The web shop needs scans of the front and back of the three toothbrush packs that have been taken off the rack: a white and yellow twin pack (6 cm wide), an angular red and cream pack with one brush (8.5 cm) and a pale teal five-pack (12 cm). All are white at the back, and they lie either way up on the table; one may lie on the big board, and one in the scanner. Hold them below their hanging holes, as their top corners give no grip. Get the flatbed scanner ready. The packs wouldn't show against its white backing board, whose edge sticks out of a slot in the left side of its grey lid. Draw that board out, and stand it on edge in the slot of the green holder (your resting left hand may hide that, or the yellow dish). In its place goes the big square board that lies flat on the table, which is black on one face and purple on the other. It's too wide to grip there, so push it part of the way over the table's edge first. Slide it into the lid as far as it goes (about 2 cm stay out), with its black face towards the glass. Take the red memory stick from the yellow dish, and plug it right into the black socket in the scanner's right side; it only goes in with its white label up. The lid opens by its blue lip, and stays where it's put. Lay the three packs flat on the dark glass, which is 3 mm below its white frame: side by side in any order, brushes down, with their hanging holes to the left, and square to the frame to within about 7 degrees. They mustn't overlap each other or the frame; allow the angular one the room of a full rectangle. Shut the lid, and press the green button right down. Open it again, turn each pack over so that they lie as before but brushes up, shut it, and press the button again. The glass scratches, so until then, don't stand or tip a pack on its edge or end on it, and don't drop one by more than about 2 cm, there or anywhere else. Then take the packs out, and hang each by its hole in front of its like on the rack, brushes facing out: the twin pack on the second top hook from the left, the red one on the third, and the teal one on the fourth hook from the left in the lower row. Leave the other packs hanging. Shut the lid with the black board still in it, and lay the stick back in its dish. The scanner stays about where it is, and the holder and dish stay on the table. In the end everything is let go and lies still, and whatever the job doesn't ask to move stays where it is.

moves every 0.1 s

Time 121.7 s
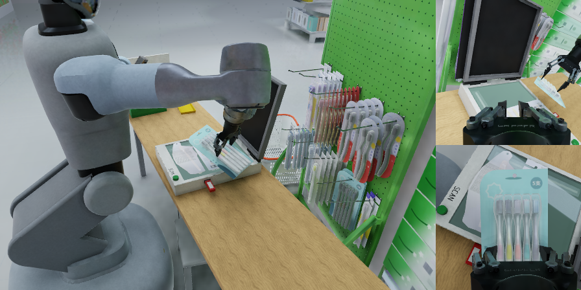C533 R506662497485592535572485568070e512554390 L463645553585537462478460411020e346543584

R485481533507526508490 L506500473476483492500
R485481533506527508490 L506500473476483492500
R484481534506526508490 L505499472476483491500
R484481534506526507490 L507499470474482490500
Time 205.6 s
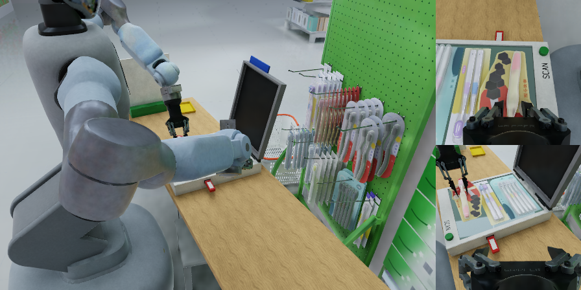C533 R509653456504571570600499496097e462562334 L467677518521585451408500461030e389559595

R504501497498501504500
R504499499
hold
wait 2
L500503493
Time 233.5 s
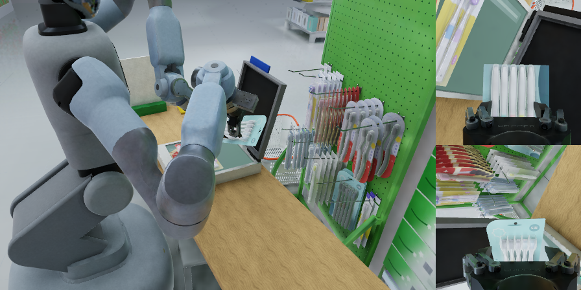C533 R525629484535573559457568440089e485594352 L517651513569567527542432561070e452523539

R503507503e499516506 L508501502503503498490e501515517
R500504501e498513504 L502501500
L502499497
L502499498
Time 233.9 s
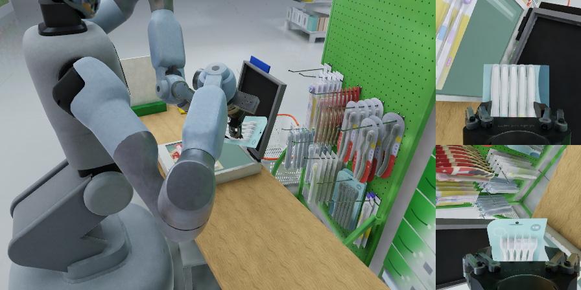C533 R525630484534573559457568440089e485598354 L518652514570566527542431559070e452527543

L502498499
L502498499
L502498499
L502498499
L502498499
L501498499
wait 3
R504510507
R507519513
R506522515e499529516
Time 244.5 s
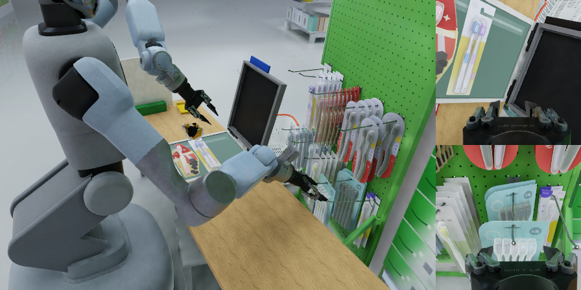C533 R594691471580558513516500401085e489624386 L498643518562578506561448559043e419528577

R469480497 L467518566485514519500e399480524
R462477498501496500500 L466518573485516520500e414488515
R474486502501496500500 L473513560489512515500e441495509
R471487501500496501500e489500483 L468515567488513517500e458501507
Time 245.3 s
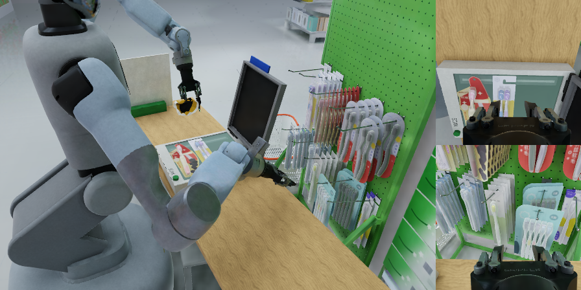C533 R562679474571559540549500413048e481613362 L477654556520590460592498540042e393528586

R432492517498471501500 L496504514498502503500
R433493514498471501500 L500502506
R433492515499471502500e490475476
R434493513498471502500e490479481
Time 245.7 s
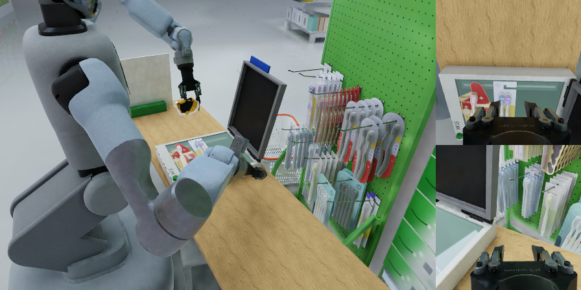C533 R536675481547561564581499442047e478601351 L477655558518590460592499539042e394529586

R435491514499472501500
R436491513499472501500
R435491513499472502500
R438490513499472501500
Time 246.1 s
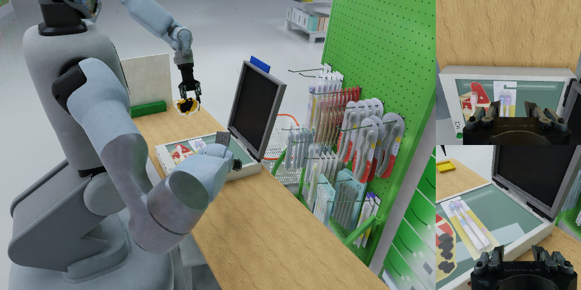C533 R510672487516562577598499480047e478595347 L477655558518590459592500539042e394529586

R438491513499472501500
R438491513498472501500
R437490515499471501500
R435489516500471501500e511518518
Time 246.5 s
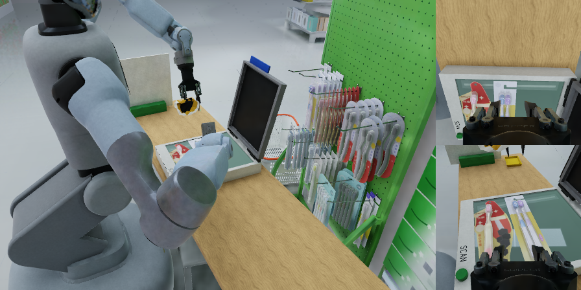C533 R484668492483564575598500522047e481596351 L477655558518590459592500539042e394529586

R452499513500479501500e509520518
R468507512500487501500
R485513506499494500500
R494512504
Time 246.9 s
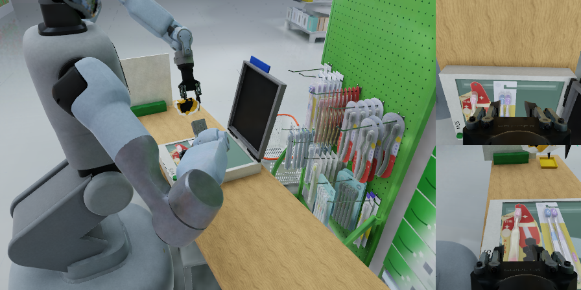C533 R474671497471564571592500538047e484603356 L477655558518590459592500539042e394529586

R499508501
R497503501
R498501500
R498501500
R498501500
R497500500
R497500500
R498500500
R498500500
R498500500
R498500500
R498500500
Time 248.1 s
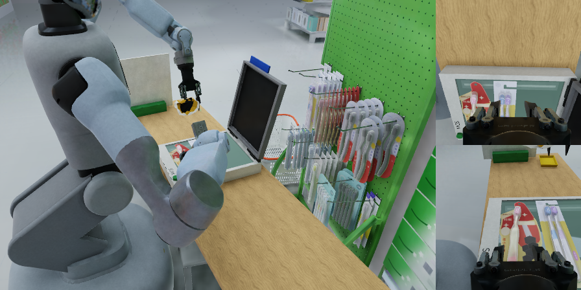C533 R474672497471564571592501538047e484603357 L477655558518590459592500539042e394529586

hold
hold
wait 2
R499506500
R498511501
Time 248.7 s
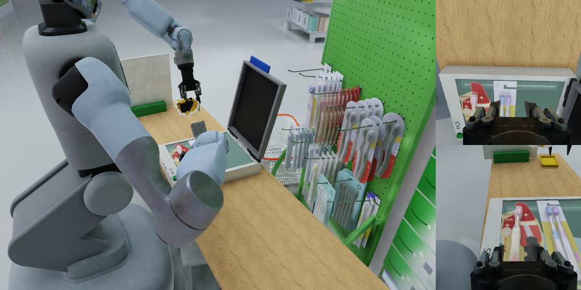C533 R473673497470564571592501538047e484604357 L477655558518590459592500539042e394529586

R498515501
R498514501
R499513502
R500511502
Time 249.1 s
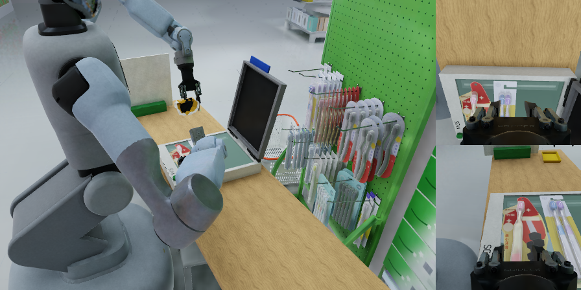C533 R471678498470564571592501538047e484606359 L477655558518590459592500539042e394529586

R501512503
R500513503
R500509502
R501505500
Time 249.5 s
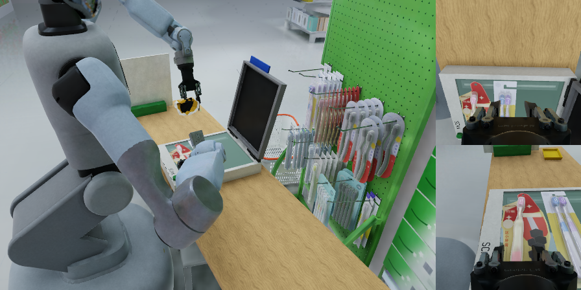C533 R471682499470564571592501538047e484608360 L477655558518590459592500539042e394529586

R502502500500501500460
R502502500500501500460
R501501500500500500465
R501501500500500500471
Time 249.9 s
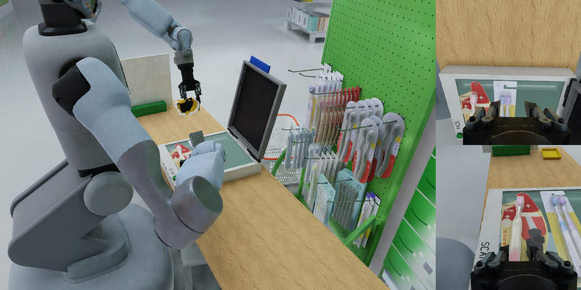C533 R471682499470564571593501538030e484609360 L477655558518590459592500539042e394529586

R502501500500500500471
R502501499500500500471
hold
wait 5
R501486499
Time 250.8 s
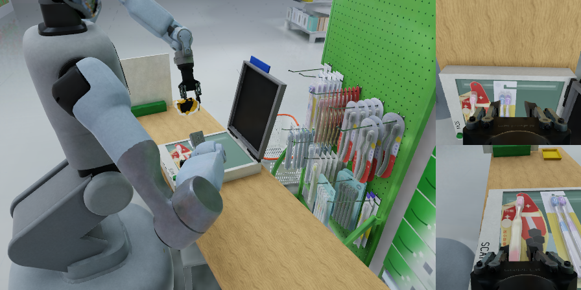C533 R471682499470564571593502538030e484608360 L477655558518590459592500539042e394529586

R501471500
R504460497501501499490
R507459492
R520465476501504499490 L501503496
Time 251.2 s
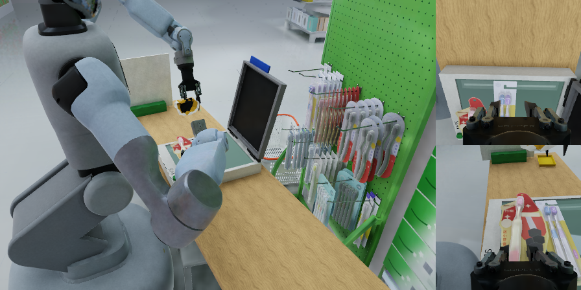C533 R474669495472564571594502535030e483600354 L477655558518590459592500539042e395529586

R530470465501508499490 L502505491
R535476456500509499490 L505511478
R534476456501509499490 L507517468
R536484455500509499490 L508523456
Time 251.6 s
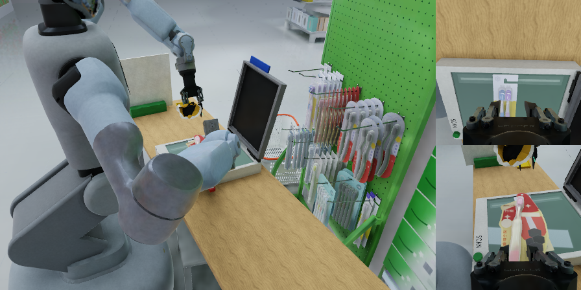C533 R489659477482564575597501522030e474581341 L480660549518590460592499540042e400530585

R535492455500509500490 L509527451
R536503455500509500490 L505527462
R538511454499509500490 L501526478
R536522454499509500490 L500519492
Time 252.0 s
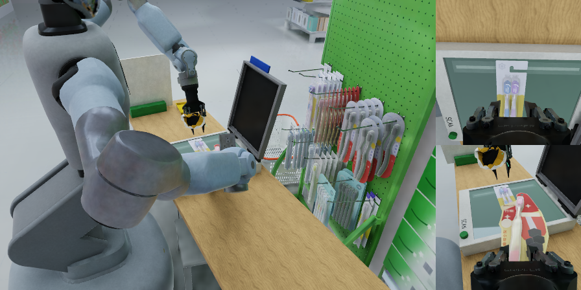C533 R504660458492564577600501510030e467568336 L482670536517590459592500539042e410534585

R537530453500510500490 L500512497
R536537453500510501490 L502506500
R537540453499509500490 L501502500
R532538460499508500490
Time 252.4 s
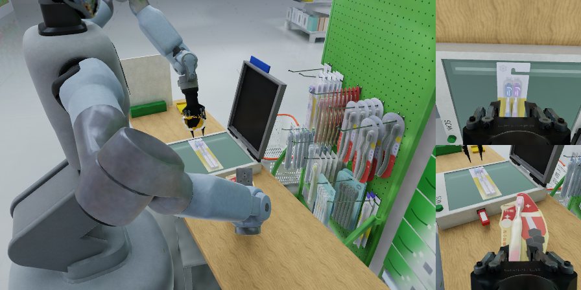C533 R518674440502564577600500497030e467567336 L482673536517590459592500539042e412536585

R527537465499507501490
R515534478500504500490
R506532489
R499519498
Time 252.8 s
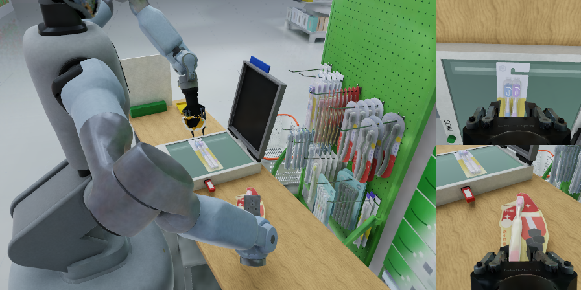C533 R523687432506564577600501492030e469573337 L482673536517590459592500539042e412536585

R500506501e498508499
R500499502e496504498
R498499502
R497500502
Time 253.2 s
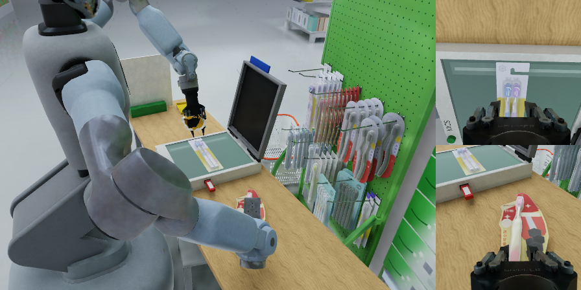C533 R523688431506564576600500491030e469575337 L482673536517590459592500539042e412536585

R499499503
R499499503
R499499503
R499499503
R499499503
R499500502
R499500502
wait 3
R499504501
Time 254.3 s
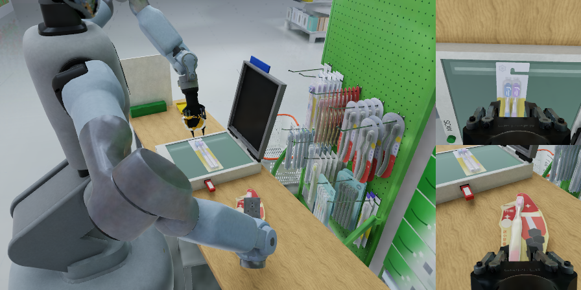C533 R523688432506564577600500492030e469575337 L482673536518590459592500539042e412536585

R498508501
R499509500
R500508498
R501509499
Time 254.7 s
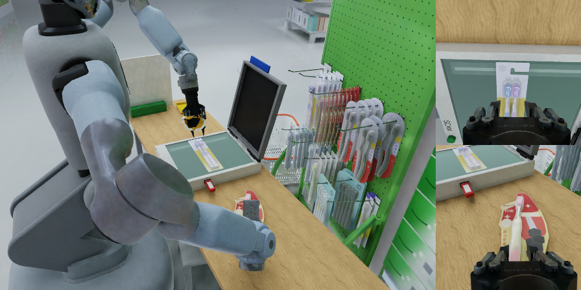C533 R523691432506564577600500492030e469578337 L482673536518590459592500539042e412536585

R501511499
R500509499
R500505498
R500502498
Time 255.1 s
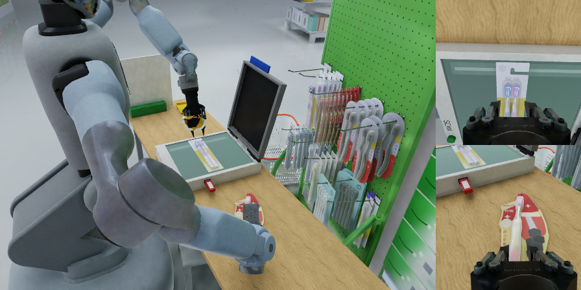C533 R523694432506564577600500492030e469580338 L482673536518590459592500539042e412536585

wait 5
R500500500500500500517 L501505498
R500500500500500500517 L501511497
R500487498500500500514 L499515496
R500474495500500500505 L499515497500501500500
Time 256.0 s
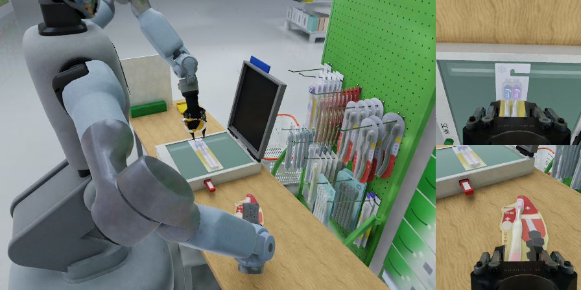C533 R523691431506564577600501492045e469577337 L483676535518590459592499539042e414538585

R500467494 L499514497
R500466496 L499513498
R499479499 L500510498
R500492501 L500509499
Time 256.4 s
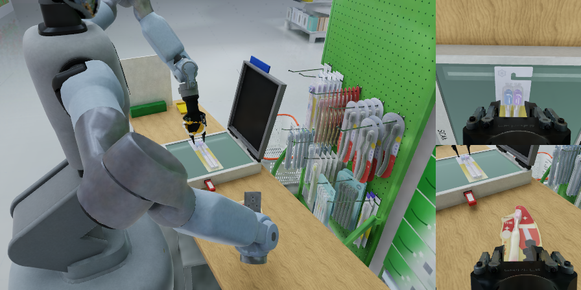C533 R523681429506564577600500492045e467568336 L483680534518589459592499538042e416540585

R499499502 L500508499
L500509499
L500507499
L499505499
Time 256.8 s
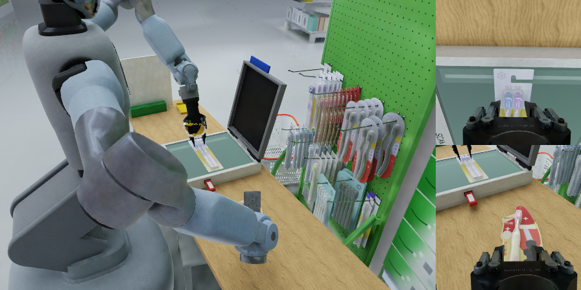C533 R523681429506564577600500492045e467568336 L483683534518589459592499539042e418542585

L500503500500500501460
L500502500500500501460
L499501499500500500471
L498501499500500500475
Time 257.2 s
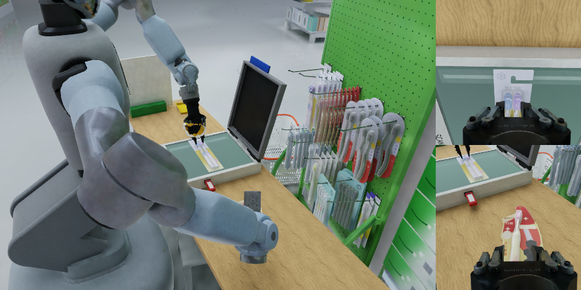C533 R523681429506564577600500492045e467568336 L483683534518590459592499538026e418542584

L498501499500500501475
L499501500500500501475
hold
hold
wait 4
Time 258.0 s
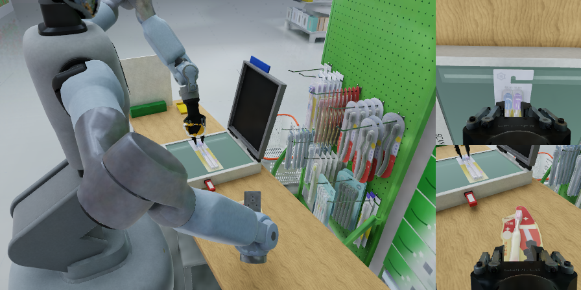C533 R523681429506564577600500492045e467568336 L483683534518590459592499538026e418542584

R502495506500499500460 L499486501
R505491511501499500460 L499471501
R513479524502497500466 L501465501497497499490
R517471534502496500485 L499468501495495498490
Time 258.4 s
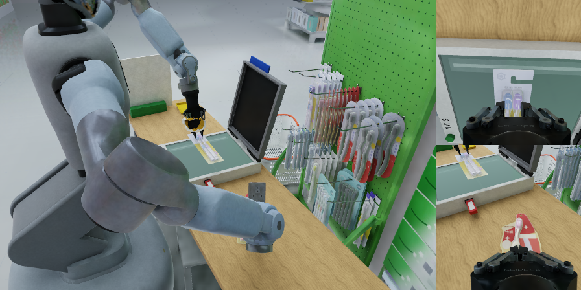C533 R524678434503564577600502494002e468570336 L483674533518589458592501540026e414537585

R526460543503496499500 L493472504489488498490
R525459546503496499500 L490472505483483498490
R527457547504496499500 L487476507480480498490
R527458545504495499500 L488479506479479498490
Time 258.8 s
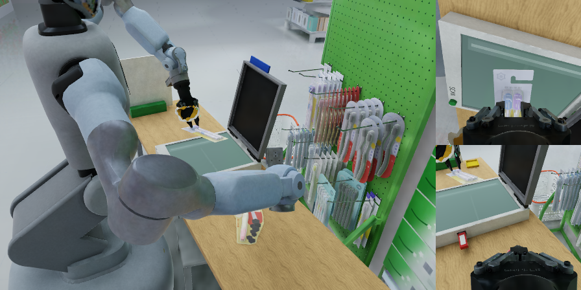C533 R535660455497560580600503502000e474582341 L479662536532576443579512561026e391541591

R529458546503495499500 L489481506480480498490
R529458546503496499500 L491482507481481498490
R529457546504496499500e528532534 L493482507480480498490
R529458545504496499500e530528539 L494482508479479499490
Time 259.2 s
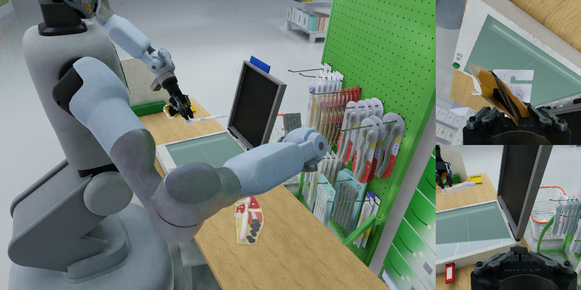C533 R544645472491557582600502509000e483594351 L476656539549560436561528574026e372549593

R529458545504497500500 L495482509478478499490
R529458545503497500500 L496482511477478499490
R529459545503496499500 L496483512475477500490e444541483
R529460545503496499500 L497482513475476500490
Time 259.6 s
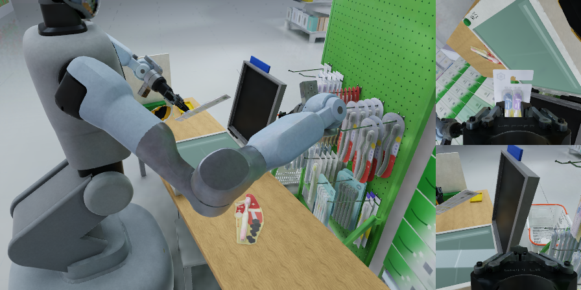C533 R554628491486553584599502516000e497599370 L475648544569539439536554576026e350564589

R529461543502497500500 L498482514475476500490
R528461542502497500500 L500483513476478500490e448553460
R520478539502498500500 L500485513477479501490e455548459
R512495534 L504481513476479500490
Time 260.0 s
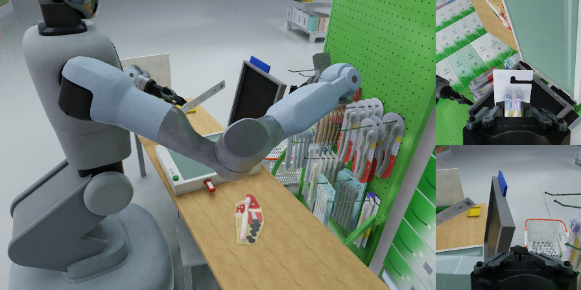C533 R563613510481549585598500521000e509594391 L474643551587521456511580559026e328583575

R502513529 L503483512477481500490
R497517529 L501487512477481501490
R497514516 L501487513476482502490
R499508504e501496500 L502485513476483502490
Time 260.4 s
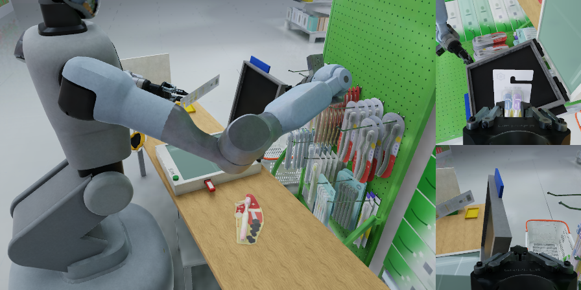C533 R562618521481549585598501522000e510595399 L475636559597511479494597524026e319591563

R504503497e502493496 L503486513476483503490
R504502497 L504486513475483503490
R503502498 L504486513474484503490
R502502498 L505486514474485503490
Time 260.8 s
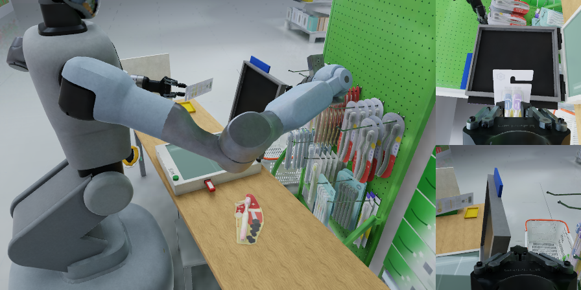C533 R562618521481550585598501521000e511594398 L476633566599513499487598483026e315595556

R502502498 L507486515473484503490
R502502498 L508484516472484502490
R502502498 L510484516471485502490
R502502498e501494497 L511484517472487502490
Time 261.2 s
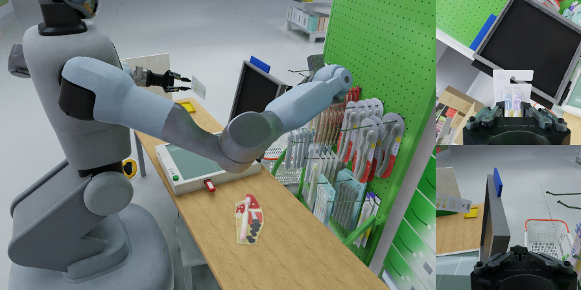C533 R562618520481550585598501521000e511594398 L479630573596523515490579440026e316601554

R501501499e502493497 L512484516474488501490
R502501499 L512485518475489501490
L514487517476491501490
L515487519477491501490
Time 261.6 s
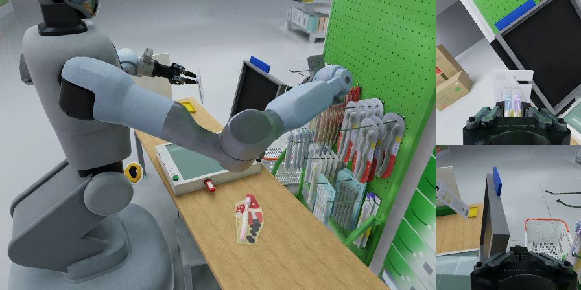C533 R563618520481550585598501521000e511592397 L483627580592534519499550414026e323609556

L517490521475492500490
L519490521474492500490
L517492523475492500490e529508522
L517490522476493499490e525497525
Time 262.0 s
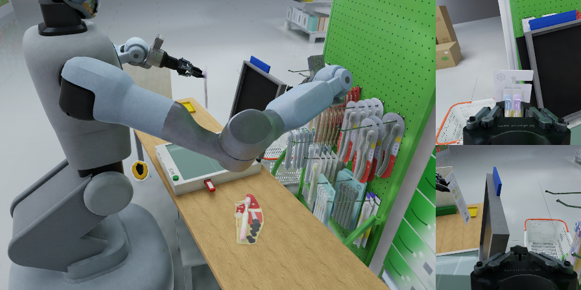C533 R563618520481550585598501521000e511592397 L490625587590542514509513401026e334615563

L512495518484495501490
L508496512491496500490
Re501495498 L504498504496498500490
Re501495498 L501500501e499492505
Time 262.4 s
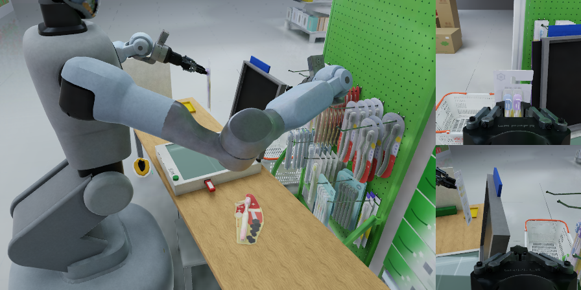C533 R562618520481550585598501521000e511592397 L492624591589544513514501401026e338614567

Le499494504
hold
hold
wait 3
R489497495
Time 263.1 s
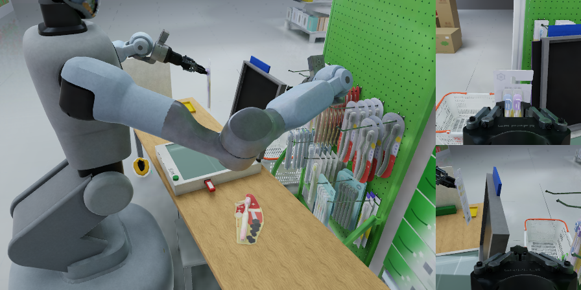C533 R562618520482550585598501521000e511591395 L493624591589544513514501401026e338613568

R478494490
R461492484
R446491482
R432493482501496501500
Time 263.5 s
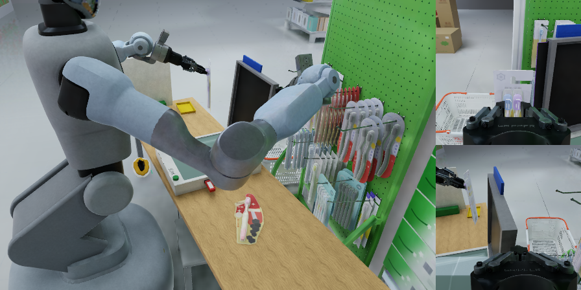C533 R551615512485550585599501517000e505593380 L493624591589544513514501401026e338613568

R429497481501495501500
R427505480500495500500
R429510480500496500500
R430517480500496501500
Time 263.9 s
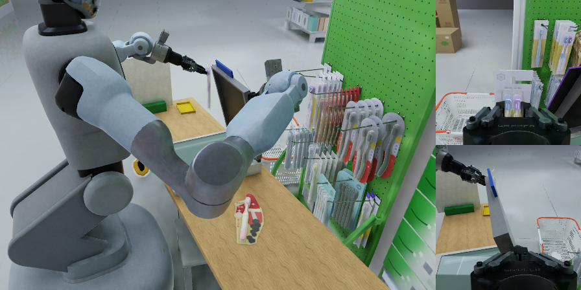C533 R530616504484550585598500518000e496593364 L493624591589544513514501401026e338613568

R432523480500497502500
R436529480499497502500
R438533479499497501500
R443539481
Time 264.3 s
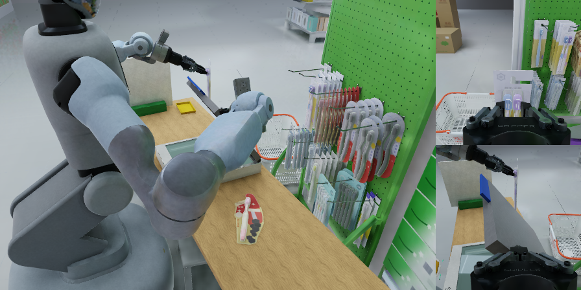C533 R506627495484549586598499519000e482589349 L493624591589544513514501401026e338613568

R445544481499498502500
R451548482499498502500
R456551483
R462554486
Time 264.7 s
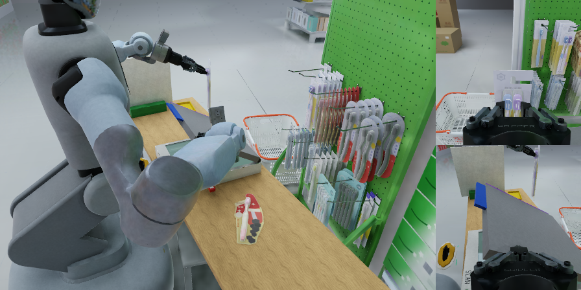C533 R491643489483549586598499521000e475585342 L493624591589544513514501401026e338613568

R466557487
R474553490
R480550491
R488539494e494520502
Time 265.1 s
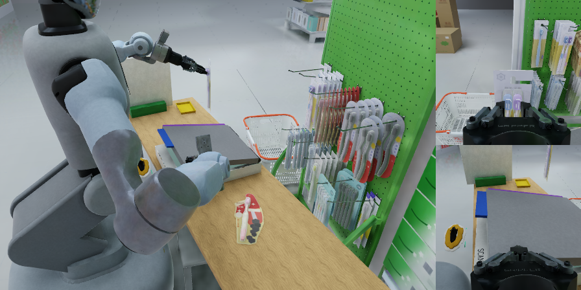C533 R480666485481549585598500521000e473590343 L493624591589544513514501401026e338613568

R492532496e493519502
R496523498
R497519498
R498516499
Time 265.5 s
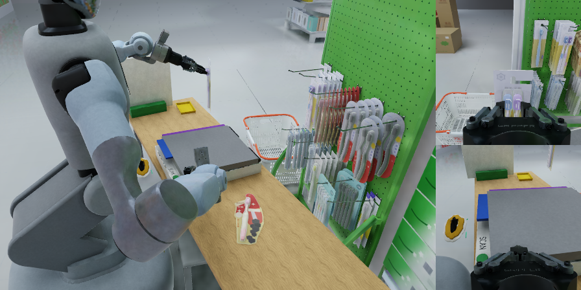C533 R479674484481549585598501521000e472595343 L493624591589544513514501401026e338613568

R498515499
R498510499
R499505499
R499503499
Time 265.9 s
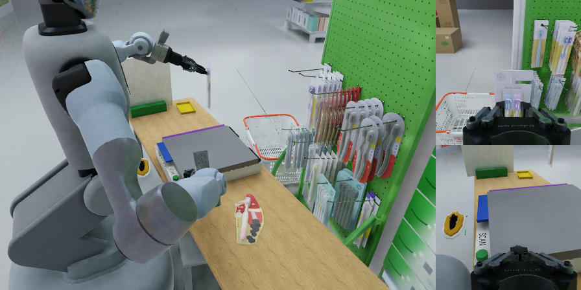C533 R479677484481549585598501521000e472597344 L493624591589544513514501401026e338613568

R499503499
R499503499
R499503499
R499503499
R499503499
R499503499
R499503499
R499503499
R499503499
R499503499
R501491489 L506499496
R504480480 L512499492
R511475475499501500500 L526497482e518485523
R513476475498501499500 L537496474e530484530
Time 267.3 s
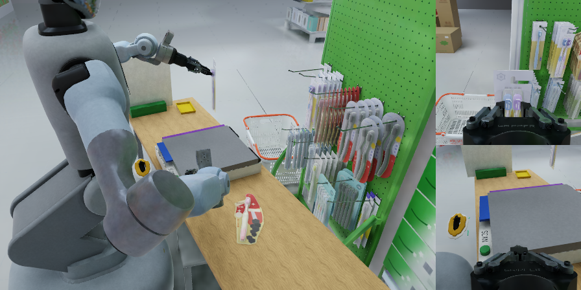C533 R481672477482551584598502520000e471588340 L498623588589544513515500401026e342611572

R527490469493504499540 L545495466
R538501466490507499540 L551494461
R546506463488508498538 L555492459e565511516
R548507461488508498519 L555492462e565503515
